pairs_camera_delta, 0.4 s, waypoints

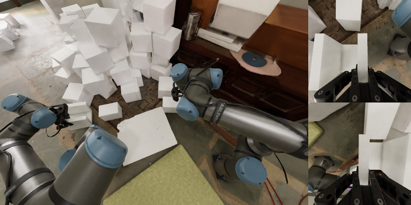R 263 -3 672, 51 41 75, 2 -88 47, 25. L -563 135 706, 7 45 89, 30 84 -45, 25. Camera 829, -2 -47 -88

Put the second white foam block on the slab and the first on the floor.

R: position x=+3 y=-19 z=-53 rotation rx=+0.4 ry=-17.3 rz=+9.3 grip=-25 | L: position x=-84 y=+55 z=-8 rotation rx=+2.9 ry=+4.8 rz=-9.1 grip=-25
